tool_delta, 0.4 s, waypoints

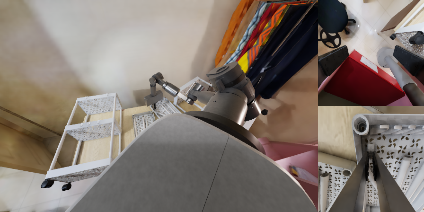R -47 810 658, 0 100 -1, 83 0 56, 6. L -644 564 -100, -3 100 4, 60 -1 80, 94. Base. Head -53 52. Camera 843, 0 77 64, 100 0 0

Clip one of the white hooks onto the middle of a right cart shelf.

R499500498500500500494 L500500500 B500500500
